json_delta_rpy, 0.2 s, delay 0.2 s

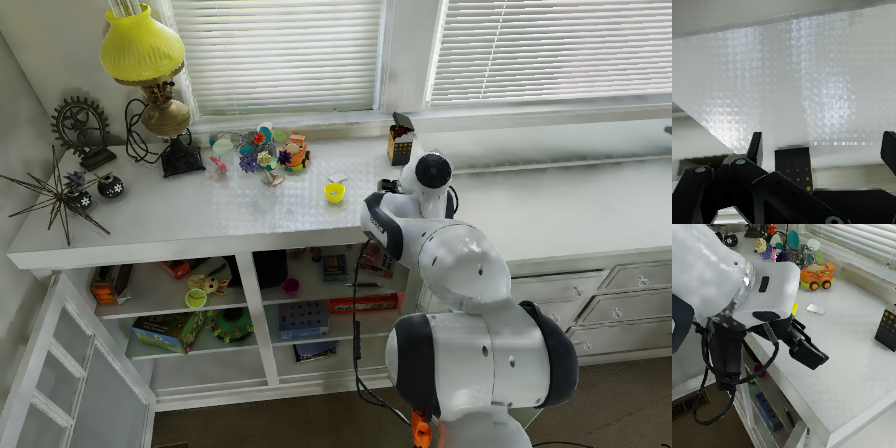R 693 -329 60, 63 -28 -72, 45 89 4, 87. Camera -16 192 793, 64 -29 -71, -41 -91 1

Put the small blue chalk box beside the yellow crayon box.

{"arm": {"position": {"x": -19.8, "y": 14.2, "z": -13.4}, "rotation": {"roll": 1.4, "pitch": 2.2, "yaw": 0.2}}}
